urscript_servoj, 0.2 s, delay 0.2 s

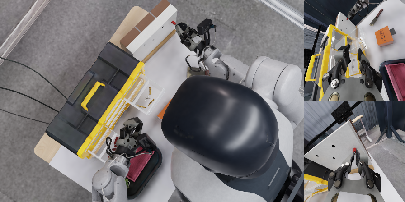R joints -113 -83 102 -91 -50 -16 -26, 358 -385 171, 98 -21 0, -18 -85 -50, 4. L joints 68 -34 -35 -115 107 -20 19, 278 29 262, 16 -92 -36, -73 14 -67, 20. Camera 163 116 1601, 8 -13 -99, -85 -53 0
servoj([-1.9704, -1.4458, 1.7841, -1.5829, -0.8796, -0.2751, -0.4490]) # right
rq_move(246) # right
servoj([1.1955, -0.5930, -0.6195, -2.0072, 1.8636, -0.3505, 0.3313]) # left
rq_move(212) # left

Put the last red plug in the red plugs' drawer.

servoj([-2.2146, -1.4310, 1.7539, -1.8584, -0.9122, -0.2785, -0.3153]) # right
rq_move(255) # right
rq_move(209) # left
